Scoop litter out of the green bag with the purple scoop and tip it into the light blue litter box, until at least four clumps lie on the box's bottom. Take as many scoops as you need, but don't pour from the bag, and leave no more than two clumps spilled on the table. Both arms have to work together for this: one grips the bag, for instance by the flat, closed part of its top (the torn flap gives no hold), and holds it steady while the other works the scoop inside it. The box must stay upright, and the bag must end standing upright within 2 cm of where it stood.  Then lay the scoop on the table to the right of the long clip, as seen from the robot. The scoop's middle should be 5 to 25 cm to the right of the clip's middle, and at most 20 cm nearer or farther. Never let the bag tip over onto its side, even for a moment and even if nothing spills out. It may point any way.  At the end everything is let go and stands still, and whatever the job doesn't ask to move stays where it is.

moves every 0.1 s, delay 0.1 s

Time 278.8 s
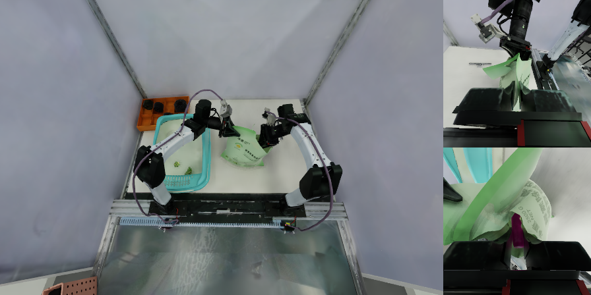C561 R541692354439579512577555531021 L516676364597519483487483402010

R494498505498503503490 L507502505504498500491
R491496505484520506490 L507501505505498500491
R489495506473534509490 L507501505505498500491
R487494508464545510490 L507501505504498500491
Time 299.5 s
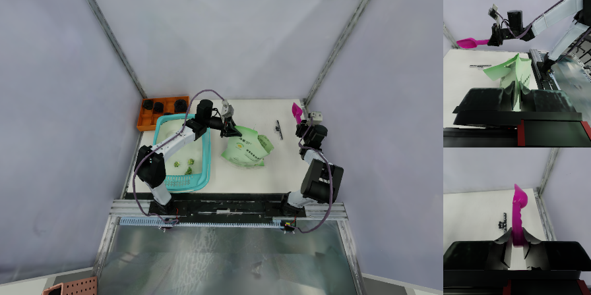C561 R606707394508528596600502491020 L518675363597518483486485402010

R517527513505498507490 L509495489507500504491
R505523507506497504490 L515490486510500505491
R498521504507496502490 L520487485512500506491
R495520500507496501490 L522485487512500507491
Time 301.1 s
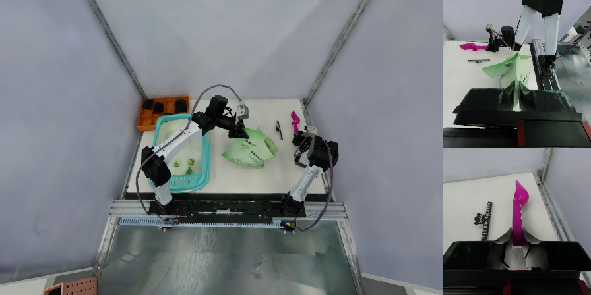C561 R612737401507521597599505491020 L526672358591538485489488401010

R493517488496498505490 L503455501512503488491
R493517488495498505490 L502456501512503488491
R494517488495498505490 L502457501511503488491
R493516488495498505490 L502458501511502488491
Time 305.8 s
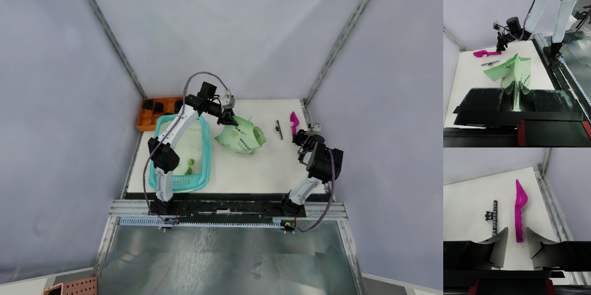C561 R611727394506531595599511490044 L514671375591534477474503403009

R497456498507497498500 L494489475486508496491
R498461501508496497500 L494489476486508496491
R499468504508496497500 L494489476486508496491
R499470506509496496500 L495489476486508496491
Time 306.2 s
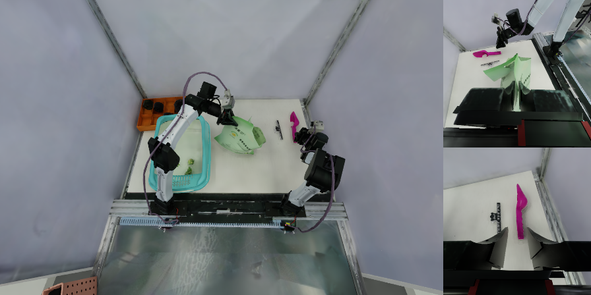C561 R610722391507534594599512489044 L514671375591535476473503404009

R499468508511496496500 L495490477487507496491
R500465510513496495500 L497491479488506496491
R500463511513496494500 L498492482490506496491
R500462511514496494500 L498492485492505496491
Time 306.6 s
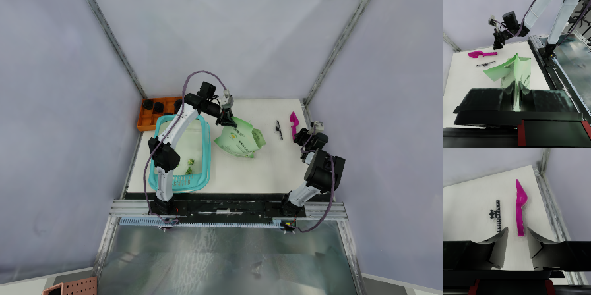C561 R610723390506536593598513488044 L513670373590532471471497404009

R501463511513496494500 L499494488494504497491
R502468511512497495500 L499495492496502498491
R502476509510498496500 L500496495
R502484506507499497500 L500497497
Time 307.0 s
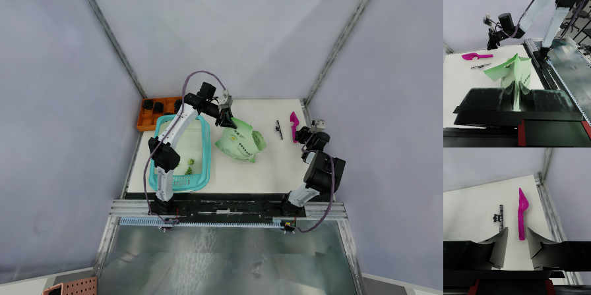C561 R610717391504530595599511492044 L512669370590529467468493406009

R502492503504500498500 L500498498
R501497502 L500498498
L500498498
R501502500 L500498498
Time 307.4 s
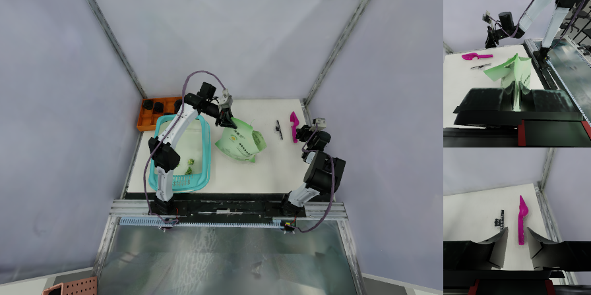C561 R610714393504524597599509494044 L512669370590529467468493406009

R501503500 L500498498
R501503500 L499498497
R501504499 L499497497
R501503499 L499497497
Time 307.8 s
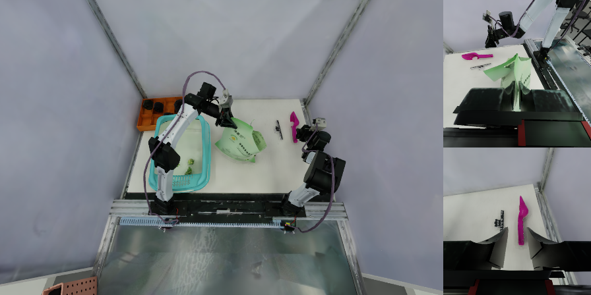C561 R610713393504524597599509494044 L513669370590529467468492406009

R501503499 L499495497
R501503499 L499495497
R500503500 L499495497
R500503499 L499495498
R500503499 L498496498
R499503500 L495496500
R499503500 L493497501
R500503500 L492500502
R499502500 L492501502
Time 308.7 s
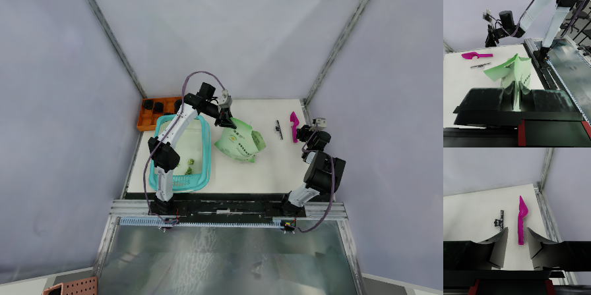C561 R610713393504524597599509493044 L511669370590529468469492405009

R499502500 L496504501
L499508499
L497509500499502497491
L494511501498502496491
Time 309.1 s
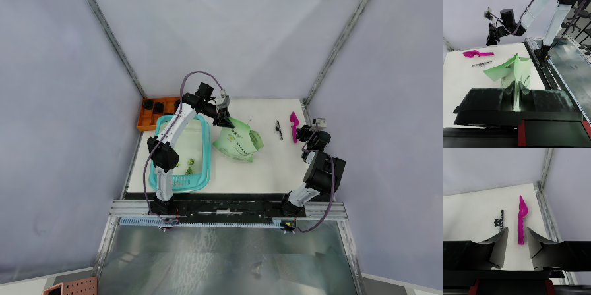C561 R610714393504525597599509493044 L510671371590530468469493405009

L489508504497502494491
L487507505498502494491
L486508505498502494491
L486510505497502494491
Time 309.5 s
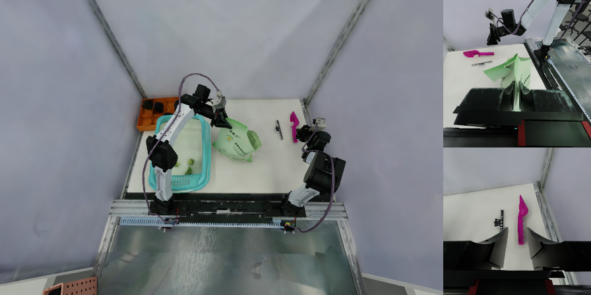C561 R610714393504525597599509493044 L506672373591526469469493405009

L487511503495503493491
L489513502493504493491
L493513500492504493491
L497512500491504494491
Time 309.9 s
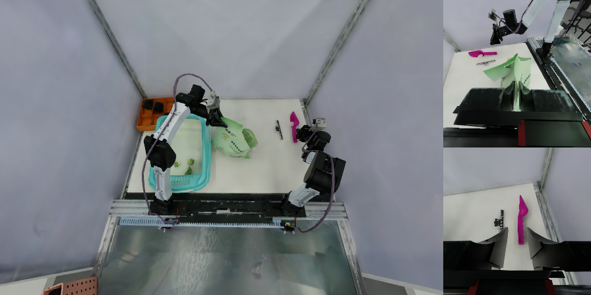C561 R610714393504525597599509493044 L501673375592525470470497405009

L501512500491504494491
L503511500490504494491
L504510501490503494491
L505510501490503495491
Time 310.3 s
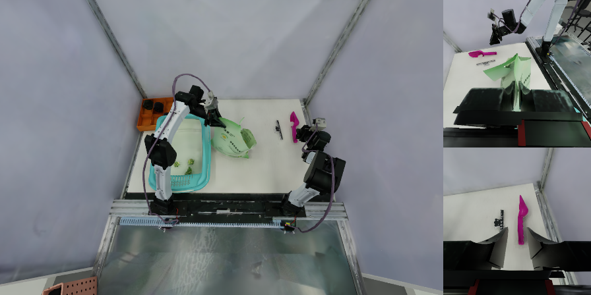C561 R610714393504525597599509493044 L500673375592525469469499405009

L505510501489503495491
L505510501490503495491
L505509499490503495491
L506509496491502496491
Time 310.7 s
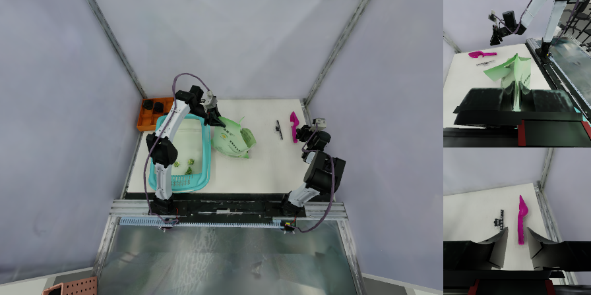C561 R610714393504525597599509493044 L499674376592522469469497405009

L506507495493502498491
L507507494494502499491
L505507494495501501491
L504507495495501502491
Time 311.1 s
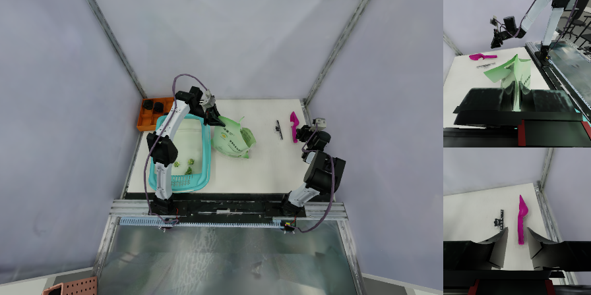C561 R610714393504525597599509493044 L499674377593517468468497405009

L504507495496501503491
L502508495497500506491
L501509496498500506491
L500510498498500506491
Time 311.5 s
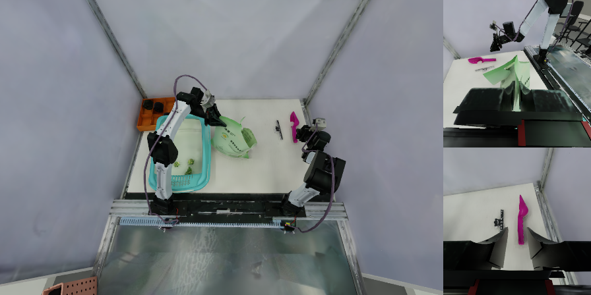C561 R610714393504525597599509493044 L501673376593512466466496406009

L498510499499499507491
L497511500500499507491
L497511502500498507491
L497511502500498507491
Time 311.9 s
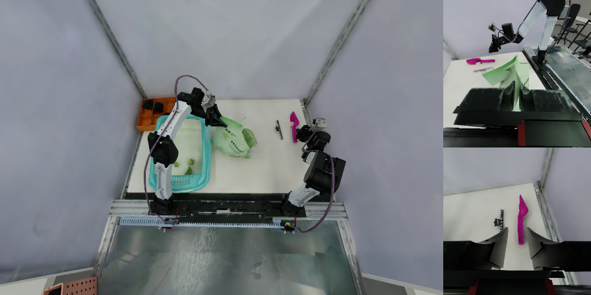C561 R610714393504525597599509493044 L501673375593511465466495406009

L497511502500498507491
L497511502501499507491
L497511502501499507491
L498508501501499506491
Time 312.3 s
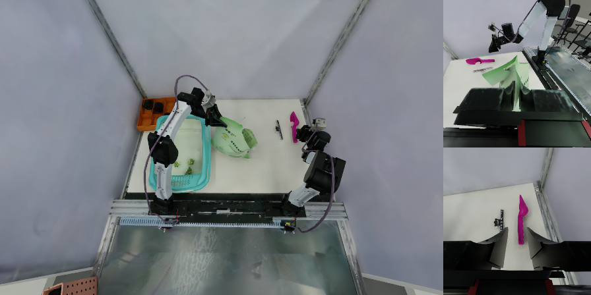C561 R610714393504525597599509493044 L501673375593512465466494406009

L500506502500499504491
L502500502499499503491
L504495500499499503491
L507489498
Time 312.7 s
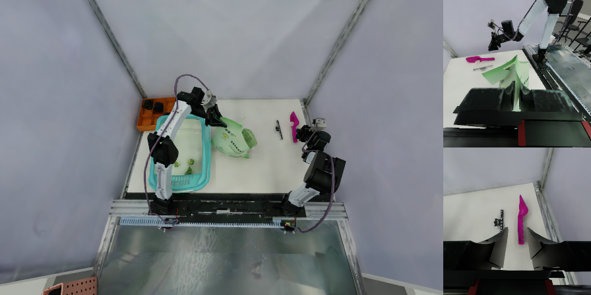C561 R610714393504525597599509493044 L501673375593514466466494406009

L508485496
L509484494
L510482493
L510482493
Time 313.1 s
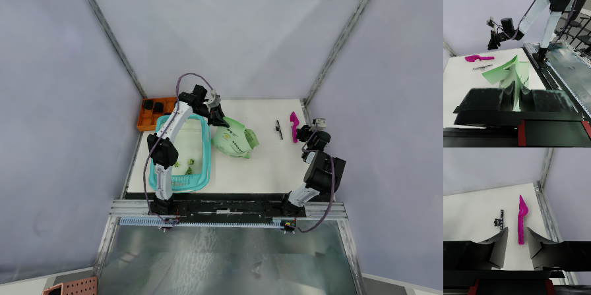C561 R610714393504525597599509493044 L504671374592519466466494406009

L511482493498499498491
L510483493498500496491
L509485492498501495491
L508485492498503494491
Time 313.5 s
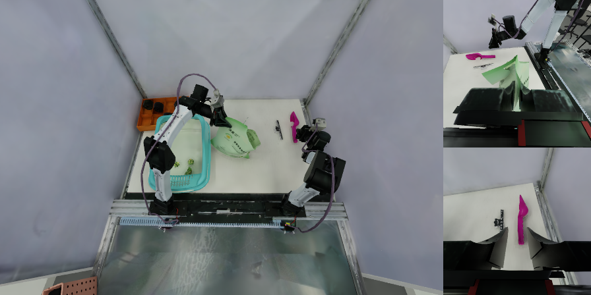C561 R610714393504525597599509493044 L507671373593522470470493405009

L507486492498504494491
L506486491498505494491
L504487491499506494491
L503487490499506494491
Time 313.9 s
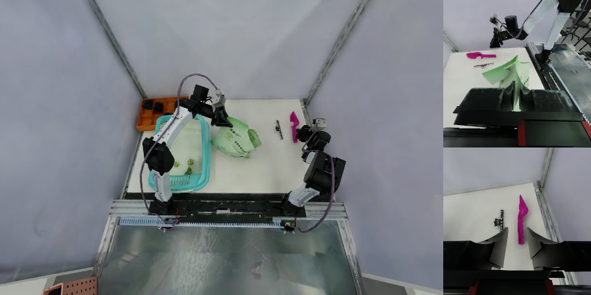C561 R610714393504525597599509493044 L508670373593523471473491404009

L503487490499506493491
L503486490500506493491
L503487490499506494491
L502487490500506494491
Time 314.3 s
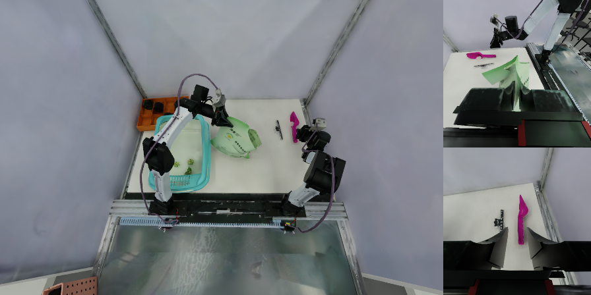C561 R610714393504525597599509493044 L508670373593523471473491404009

L501488491500506494491
L501488491500505494491
L501488491499505494491
L500489492499505494491
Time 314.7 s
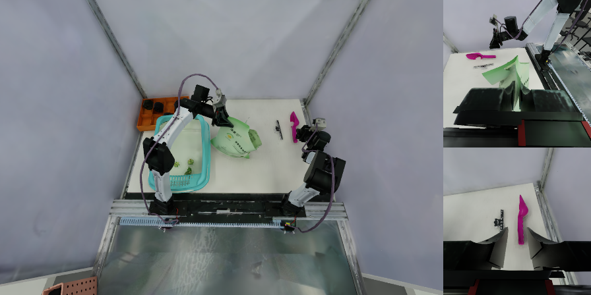C561 R610714393504525597599509493044 L509670373593522471472492404009

L498489493499504495491
L497489494499504495491
L497490495499503496491
L496489498500502496491
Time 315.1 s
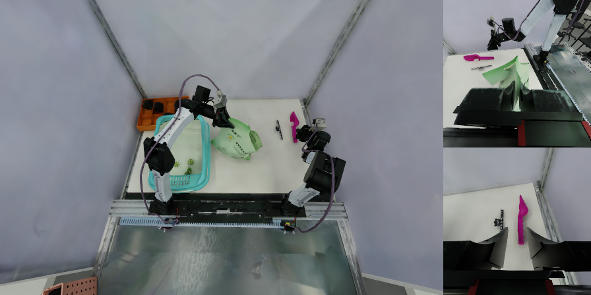C561 R610714393504525597599509493044 L510670371592521468469490405009

L496489502502501496491
L496489504504500496491
L497488506506500495491
L498488505506501495491
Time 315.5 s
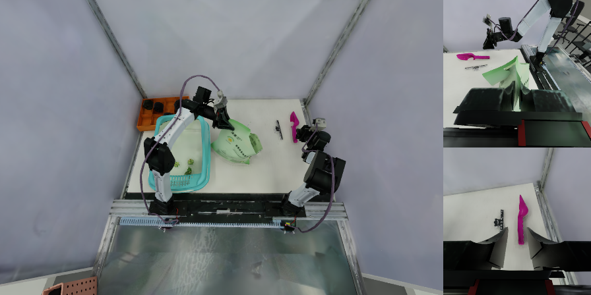C561 R610714393504525597599509493044 L509670369592520466468485406009

L499489504506501495491
L499489503506501495491
L499489503506501496491
L499490502505501496491
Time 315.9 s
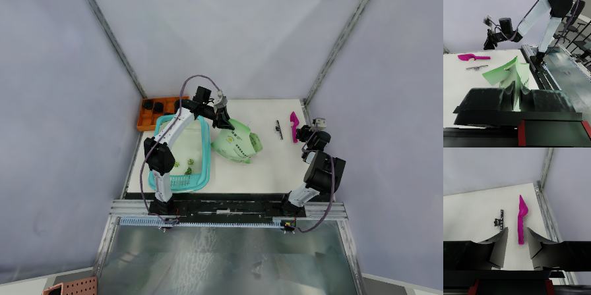C561 R610714393504525597599509493044 L510670370592520466468487406009

L499490500504501497491
L500491499502501497492
L500491497502502497491
L500491497501502498492
